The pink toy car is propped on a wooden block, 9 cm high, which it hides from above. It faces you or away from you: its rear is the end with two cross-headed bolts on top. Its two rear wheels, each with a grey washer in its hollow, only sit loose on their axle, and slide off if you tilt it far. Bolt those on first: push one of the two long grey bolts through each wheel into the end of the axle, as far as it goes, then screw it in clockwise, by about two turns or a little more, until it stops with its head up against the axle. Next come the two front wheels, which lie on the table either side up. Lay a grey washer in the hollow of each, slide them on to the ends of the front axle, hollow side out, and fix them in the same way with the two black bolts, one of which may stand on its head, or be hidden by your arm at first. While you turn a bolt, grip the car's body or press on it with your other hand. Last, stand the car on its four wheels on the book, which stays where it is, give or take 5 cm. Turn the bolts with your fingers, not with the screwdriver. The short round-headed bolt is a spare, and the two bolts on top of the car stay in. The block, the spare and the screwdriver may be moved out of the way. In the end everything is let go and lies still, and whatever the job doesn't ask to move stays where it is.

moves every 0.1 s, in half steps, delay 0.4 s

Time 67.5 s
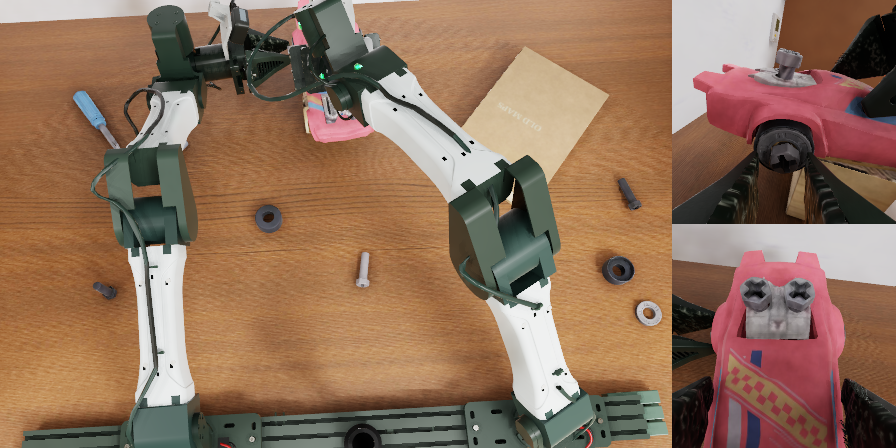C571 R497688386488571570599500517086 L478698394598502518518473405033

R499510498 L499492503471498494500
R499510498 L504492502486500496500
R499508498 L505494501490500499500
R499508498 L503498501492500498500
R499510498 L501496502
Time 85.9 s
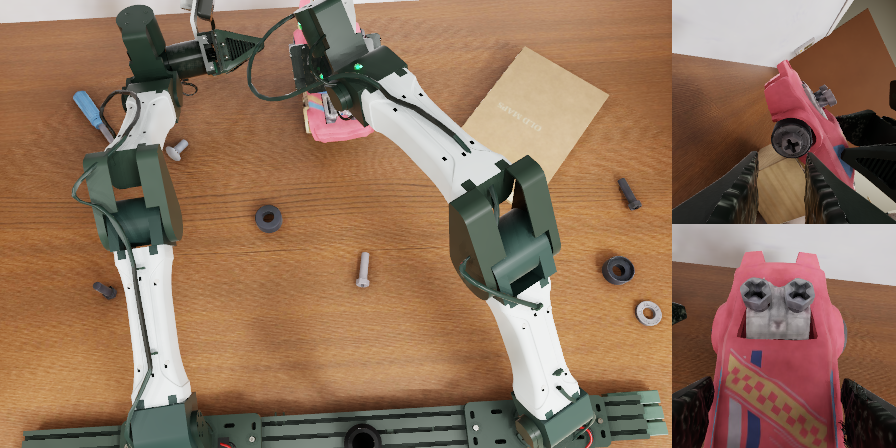C571 R497687386489571570599500516086 L467695397597502526516417447034

R496510498
R496510498
R496510498
R496510498
R496510498
R497500499500498500506 L485498481488492503500
R499492498 L469492462478484506500
R499490498503498501508 L463484443485482511500
R497490499 L457480437496482516500
R499488498 L460492431497484518500
R499488498 L476508454502488515500
R497488499503498501514 L483518450502492515500
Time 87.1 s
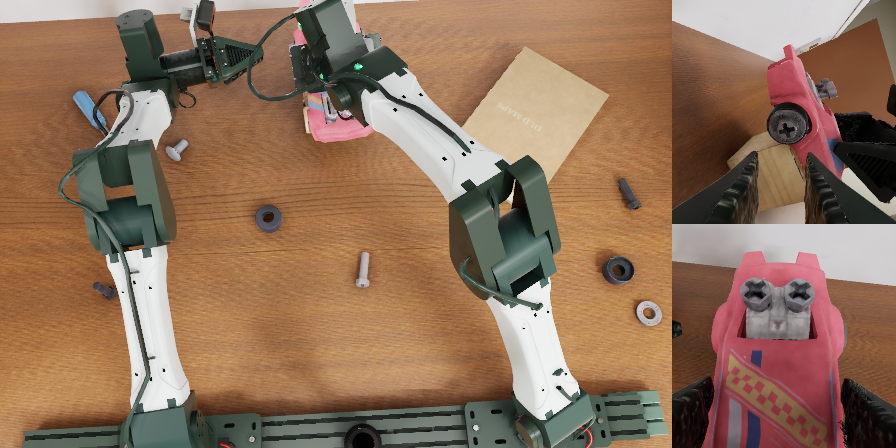C571 R497687386489571570599500516086 L466695391596505528517409461034

R499488498 L489524437491494512500
R498484501 L489520421488494511500
R498478504504498502495 L486510444497496511500
R498476504 L492508442495498512500
R498474504 L498514432493498511500
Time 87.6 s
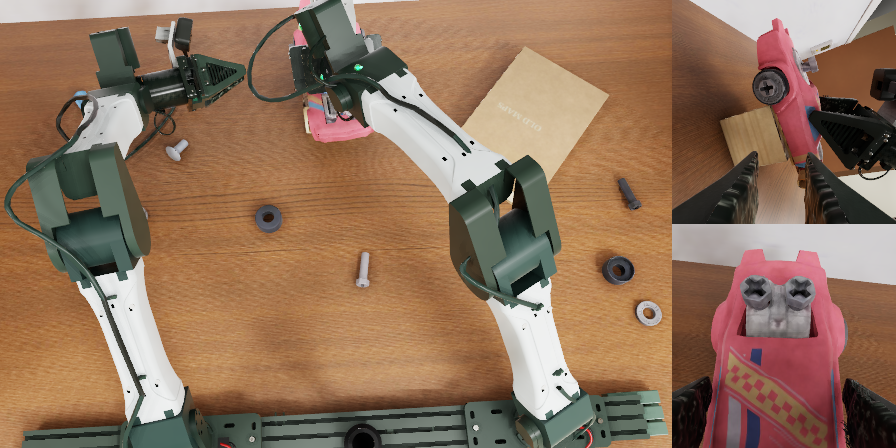C571 R497688385489571570599499516091 L461692378593515534526408471034

R498474504505498501508 L501518418489500513500
R498474504505500501500 L500514440493500511500
R498470504506500503500 L509514444493500516500
R498466504506500503500 L521518437488502519500
R498462504506500503500 L533520425478502522500
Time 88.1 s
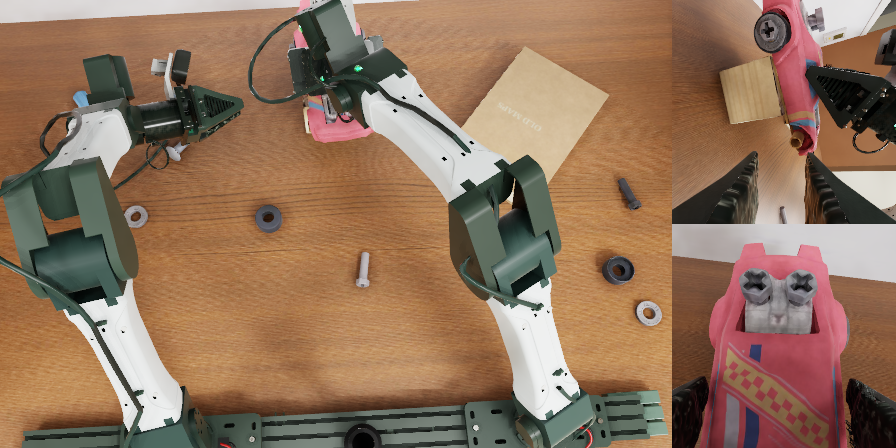C571 R497689385489571569599499516093 L460692363591524534532407481034

R498454504507500505514 L541522428477504527500
R498446504510500506500 L553526428475504533500
R498442504510500506500 L544530444478504529500
R499426503514500508500 L537534440474500531500
R499408503517500509500 L533538433470498536500
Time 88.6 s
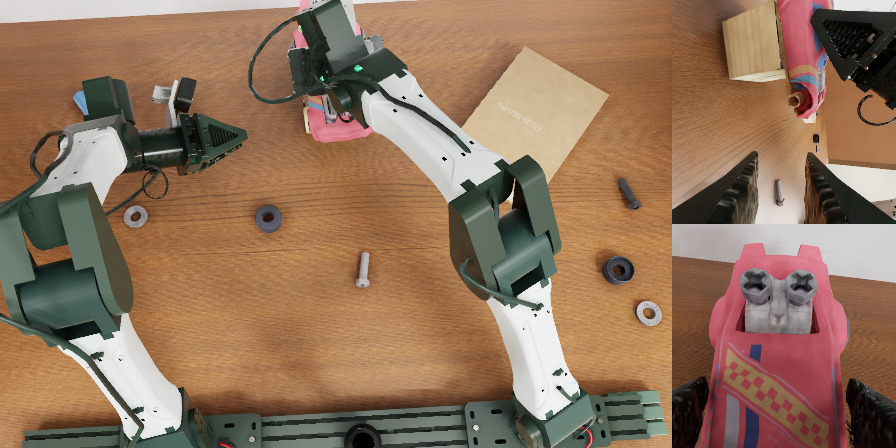C571 R497689385489571569599499516093 L463691349588536531541410489034

R499404503517500509500 L528536440471496530500
R502382503522502510500 L522534439475494533500
R503356505527502515500 L516540428474492538500
R503352510530504515500 L511538436475492533500
R504358514531504514500 L503530466482494522500
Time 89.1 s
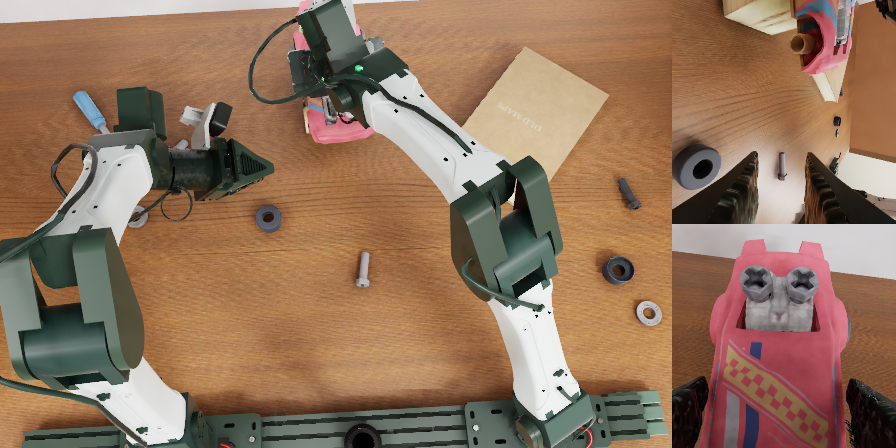C571 R497689384488573568598499518093 L473692336580556522558419496034

R508360514532506512500 L504538463479494528500
R510360513532506512500 L516546440474496538500
R532356512529502511500 L535546436473500546500
R532360512529502511500 L520536463481496534500
R548358511528498509500 L520540475480496537500
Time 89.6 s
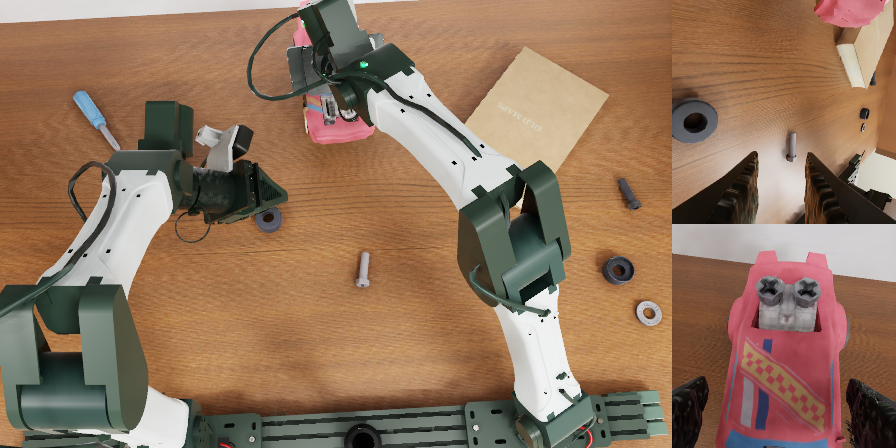C571 R496684382484572567598502520093 L477693325568571517572431502034

R576378512525496507500 L528538484481496539500
R596394510523492503500 L542536492484500540500
R603402507522488501500 L545534506487500538500
R568400509523490500500 L524534509487496530500
R561404502524488502500 L527532507492496530500
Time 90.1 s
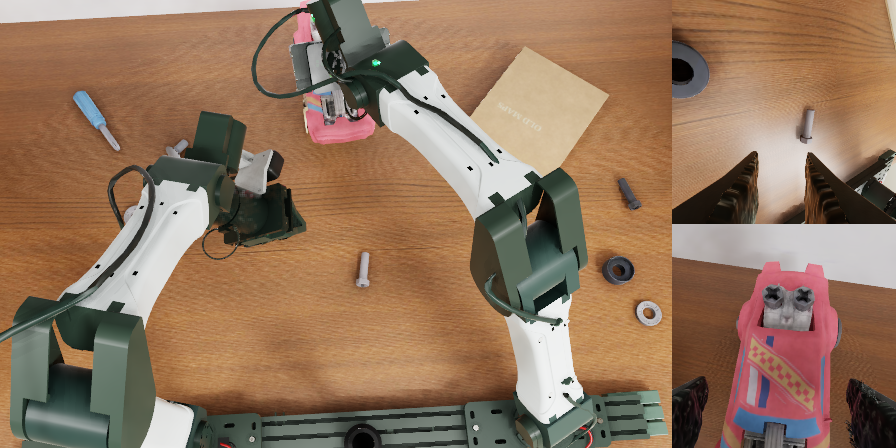C571 R499679380480572567597504524093 L484698315551586505586449504034

R567412496523486503500 L535532505494498534500
R578416487520482502500 L548534500495502535500
R566406503524488502500 L534532503495498528500
R563408498527488503488 L531532501499498531500
R564416486527484503488 L537530500501500534500
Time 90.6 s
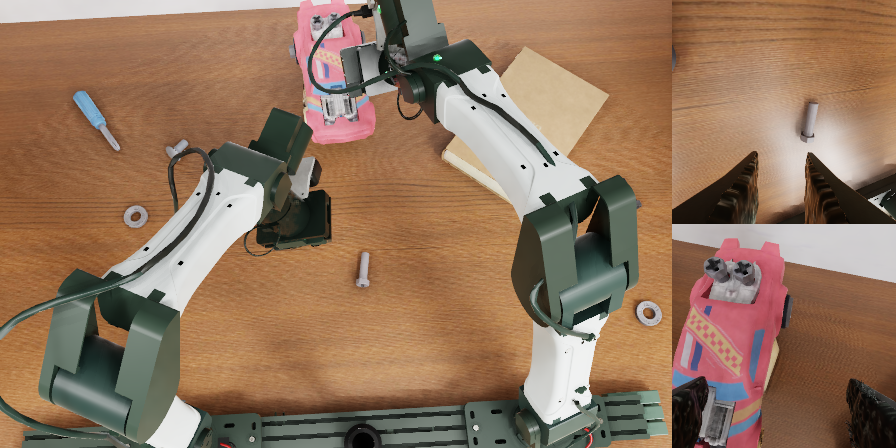C571 R515680377476575562595505531093 L493700312535594498594465501034

R569424476524480502494 L550532494503502537500
R559416494527488503500 L535530501504498530500
R554416490530486504489 L524530502504496528500
R557424479530484504489 L522528501506496527500
R565430469530482504494 L530530499506498527500
